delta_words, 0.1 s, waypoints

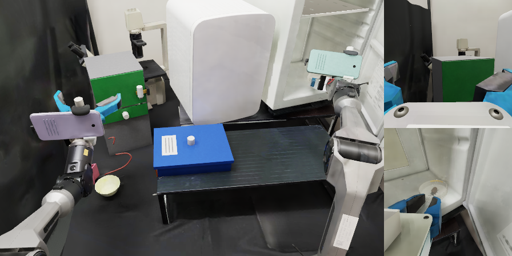R 475 489 900, 30 35 89, 95 0 -32, 21. L -307 412 714, -7 -28 96, 100 2 8, 135. Camera 744, 0 61 79, 100 1 0

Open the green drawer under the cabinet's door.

R right 0 tipaway 0 close 1 L up 1 tipaway 0
